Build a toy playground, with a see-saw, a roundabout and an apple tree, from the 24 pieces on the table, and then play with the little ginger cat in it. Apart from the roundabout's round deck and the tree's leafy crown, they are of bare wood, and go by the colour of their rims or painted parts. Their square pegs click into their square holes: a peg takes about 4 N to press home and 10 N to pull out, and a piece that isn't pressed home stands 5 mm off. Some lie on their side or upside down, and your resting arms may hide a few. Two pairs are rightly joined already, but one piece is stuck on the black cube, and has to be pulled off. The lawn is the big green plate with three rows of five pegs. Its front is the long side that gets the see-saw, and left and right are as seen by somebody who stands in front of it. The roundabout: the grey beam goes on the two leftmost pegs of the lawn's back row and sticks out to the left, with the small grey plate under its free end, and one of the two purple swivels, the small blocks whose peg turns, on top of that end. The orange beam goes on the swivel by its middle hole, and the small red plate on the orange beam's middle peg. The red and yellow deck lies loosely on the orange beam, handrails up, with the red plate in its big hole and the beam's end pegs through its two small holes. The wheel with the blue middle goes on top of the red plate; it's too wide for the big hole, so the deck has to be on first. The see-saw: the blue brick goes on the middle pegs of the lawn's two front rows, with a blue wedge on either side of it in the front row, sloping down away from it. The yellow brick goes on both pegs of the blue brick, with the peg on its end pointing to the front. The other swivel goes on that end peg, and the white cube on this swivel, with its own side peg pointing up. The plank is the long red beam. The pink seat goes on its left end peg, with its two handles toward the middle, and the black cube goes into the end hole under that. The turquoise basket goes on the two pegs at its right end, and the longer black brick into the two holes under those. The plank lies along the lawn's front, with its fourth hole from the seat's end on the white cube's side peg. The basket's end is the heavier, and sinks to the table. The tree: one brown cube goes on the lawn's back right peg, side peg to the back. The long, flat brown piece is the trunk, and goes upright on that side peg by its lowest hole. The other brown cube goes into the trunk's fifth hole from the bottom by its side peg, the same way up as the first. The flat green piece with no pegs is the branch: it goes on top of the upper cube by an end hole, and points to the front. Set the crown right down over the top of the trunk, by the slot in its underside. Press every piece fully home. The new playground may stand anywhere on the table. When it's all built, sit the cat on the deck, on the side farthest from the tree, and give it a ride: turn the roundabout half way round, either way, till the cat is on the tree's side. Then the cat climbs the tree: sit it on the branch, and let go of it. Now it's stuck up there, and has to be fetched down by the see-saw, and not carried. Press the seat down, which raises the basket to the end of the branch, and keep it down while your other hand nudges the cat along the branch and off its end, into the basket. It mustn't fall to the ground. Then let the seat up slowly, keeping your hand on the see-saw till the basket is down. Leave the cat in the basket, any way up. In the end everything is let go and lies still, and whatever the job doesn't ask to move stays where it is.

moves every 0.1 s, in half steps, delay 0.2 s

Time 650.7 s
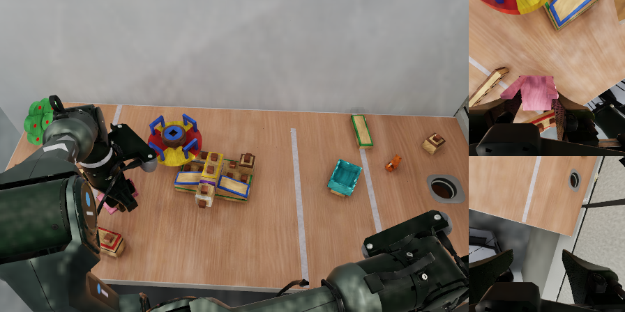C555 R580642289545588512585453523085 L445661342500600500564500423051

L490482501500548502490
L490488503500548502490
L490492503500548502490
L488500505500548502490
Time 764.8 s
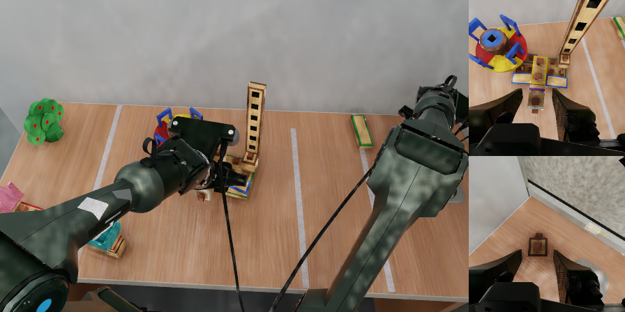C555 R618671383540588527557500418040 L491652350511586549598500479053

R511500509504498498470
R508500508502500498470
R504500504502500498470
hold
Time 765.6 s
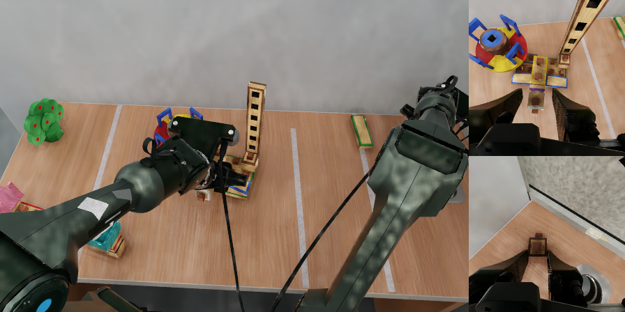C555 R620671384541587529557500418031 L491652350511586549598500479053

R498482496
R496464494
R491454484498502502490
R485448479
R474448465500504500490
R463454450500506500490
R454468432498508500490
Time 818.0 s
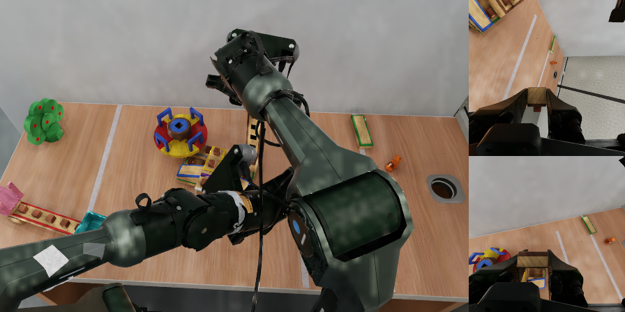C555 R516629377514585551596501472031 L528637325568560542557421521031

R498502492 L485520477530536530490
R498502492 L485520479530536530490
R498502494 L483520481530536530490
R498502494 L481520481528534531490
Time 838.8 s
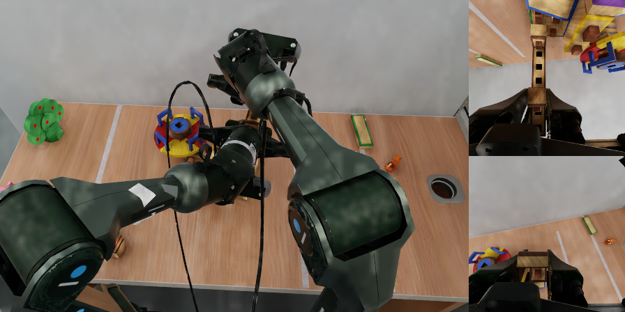C555 R516629377513585550596501473031 L513637368518551584403497523031

R485524447478508505490 L493490512502502502490
R490514460484506503490 L494494508502502502490
R492508470488506503490 L496496504
R493506478492506502490 L498498502500500498490
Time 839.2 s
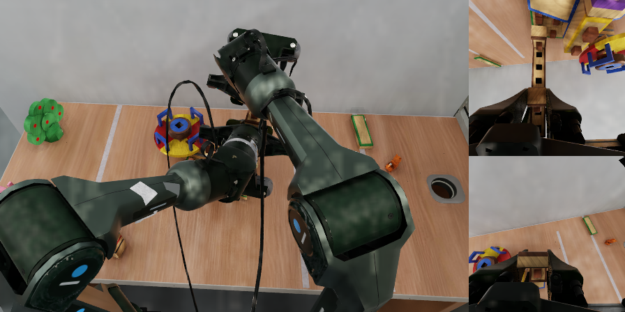C555 R516629377513585550596501473031 L513636368518553583403497523031

R495504482494504502490 L500500500
R495506480494504502490
R495504484496504502490 L500500500
R497500490498504500490 L500502498498500498490
R498498496500504500490 L502502496
R498496498502502500490 L502504494
R498494500 L502504494
R498494502504502500490 L502504494496502496490
R498494502 L502504494
R498494502 L502504494
R498494502 L500504494
R498494502 L502504494
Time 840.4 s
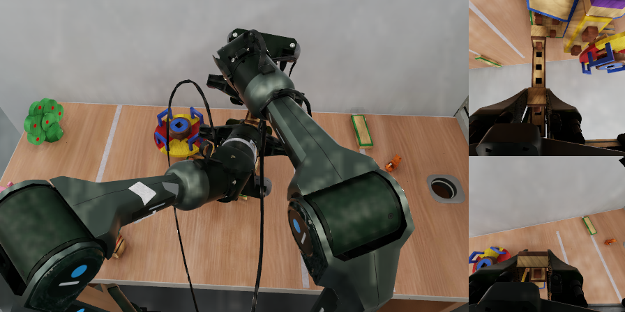C555 R516629377513585551596501473031 L513636368519553583403497524031

R498494502 L500504494
R498494502 L500504494
R498494500 L502504494
R498494500 L502504494
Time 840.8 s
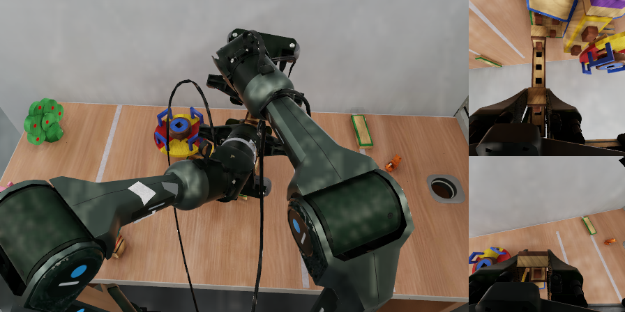C555 R516629377514585551596501473031 L513636368519553582403498524031

R500496500 L502504494
R500496500 L502504494
R500496500 L502504494
R498496500 L502504494
R500496500 L502504494
R500496500 L502504494
L502504494
L502504494
L502504494
L502504494
R498502494498500502490 L500502498500500498490
R495506486494502502490 L500498504
R495506486494502502523 L500498502500498498524
R495506488494500502523 L500498502500498500524
R495504488494500500520 L500500502500498500520
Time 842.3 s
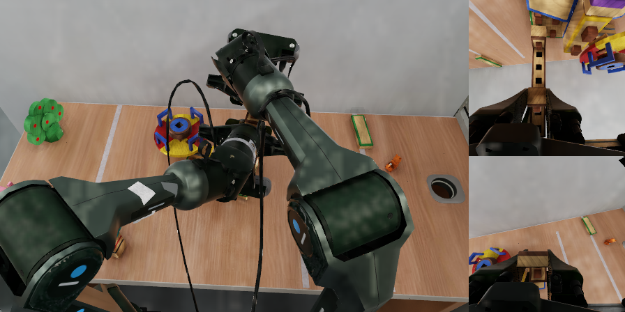C555 R516629377514585551596501472033 L513636368519553582403498524033

R498490506
R499482514506494500500 L496502498
R499482516508494500500 L496500496
R497482516508494500500 L494500498
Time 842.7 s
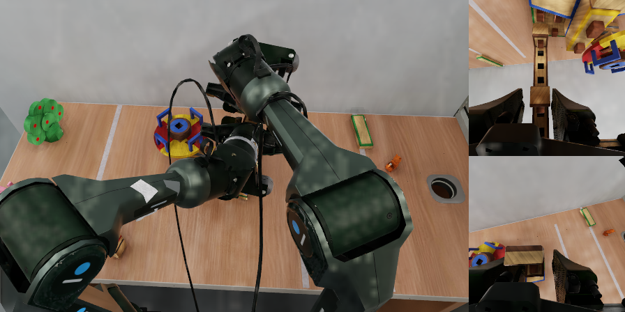C555 R515632373515588545595500469053 L514636369520553582403498525053

R497484514508494502500 L494500498
R499486512506496502500 L494500498
R498470494 L489490481
R497452478 L484480461
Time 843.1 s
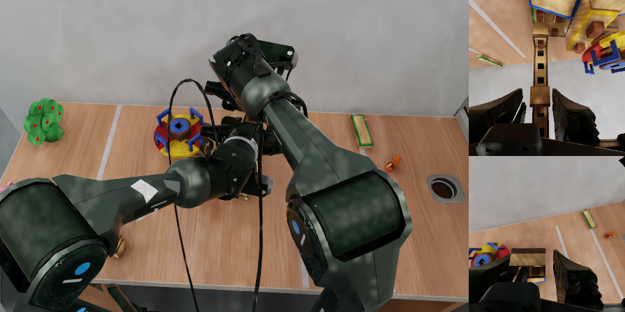C555 R515631374514587547596500472053 L514636369520553582403498524053

R496444470 L483474451
R496444466 L485472449
R497452474504498500500 L490482464
R497456484510496501500 L495492480
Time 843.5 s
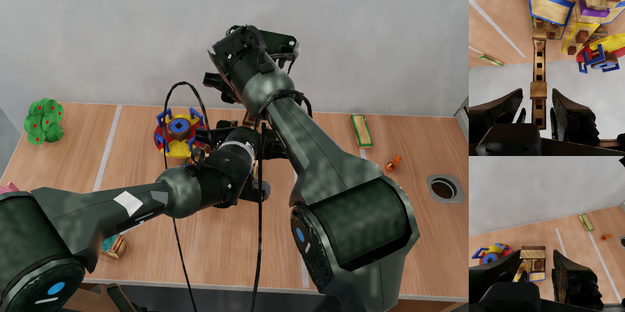C555 R514623372513586549596501472053 L511633363519553583403499523053

R495456484512496503500 L498498492
R495454482514496503500 L500500494
R491442474516494507500 L500498494
R490430468520492509500 L500498496
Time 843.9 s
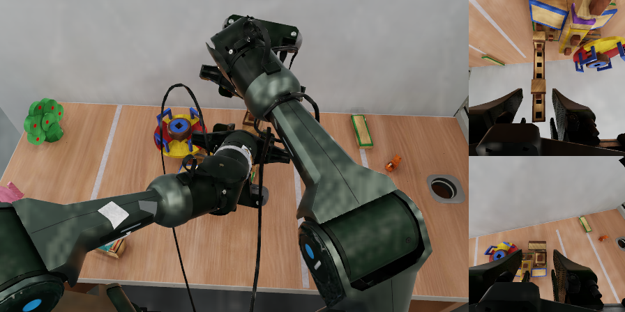C555 R513616370510584554596505474053 L511632361518553583403498523053

R490424468521490511500
R489422473521488511500
R491434486516488507500
R494448498514488507500
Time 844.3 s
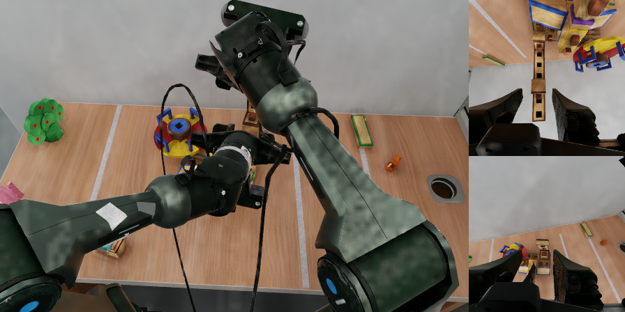C555 R512604366504578563597512479053 L511632361519553583403498523053

R497466514508486504500
R499480528504486500500
R511496548502486496500
R519514563498484494500
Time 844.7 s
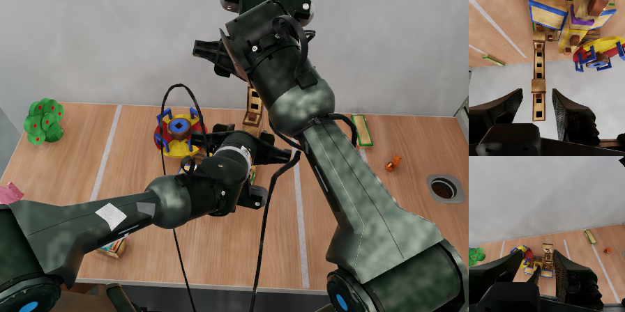C555 R511596367497573568598516488053 L511632361519553583403498523053

R530532569496484492500
R538540568493486490500
R535538562494488492500
R541540558494490492500
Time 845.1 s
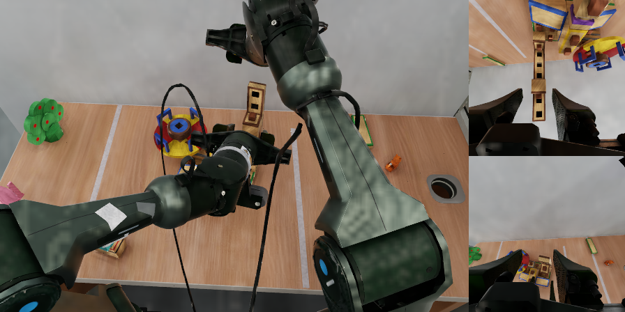C555 R516600377495575566599511495053 L511632361519553583403498523053

R547544554496490494500
R551546551496490494500
R555550547496492494500
R558554543494494494500
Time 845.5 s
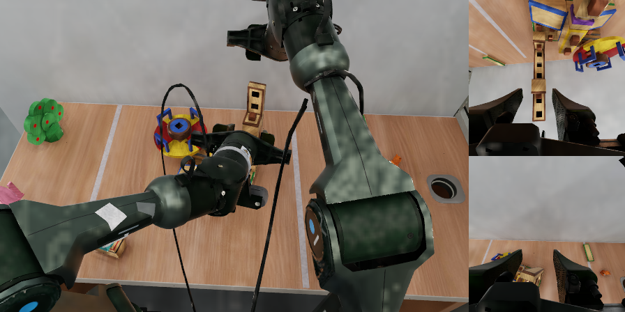C555 R524607386495577563600506501053 L511632361519553583403498523053

R558552539494494496500
R562554535494494496500
R562556531494494496500
R555548525
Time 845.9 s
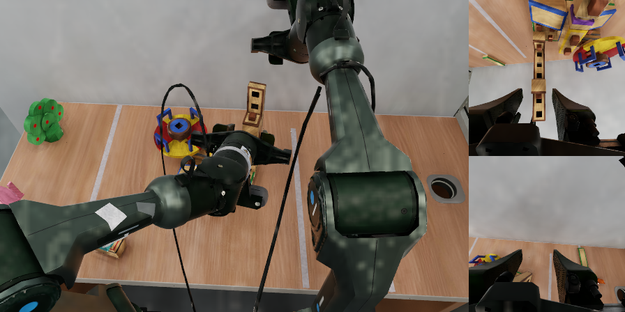C555 R534616392495580560600503504053 L511632361519553583403498523053

R557550521496498498500
R561554519494498500500
R549550511494498500500
R550554507494500500500
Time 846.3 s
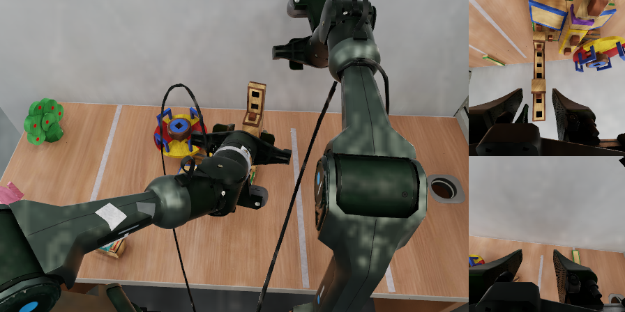C555 R544622397496581559600501506053 L511632361519553583403498523053

R554556507494500500500
R562560507494500500500
R568568502494500500500
R568570498494500500500
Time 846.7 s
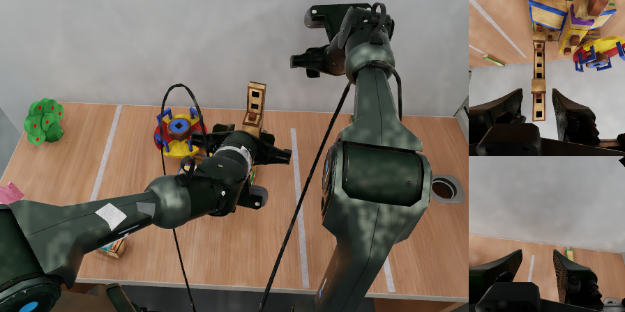C555 R553630398496582557600500507053 L511632361519553583403498523053

R566568497494500500500
R566568493494502502500
R564568491494502502500
R563568489494502502500
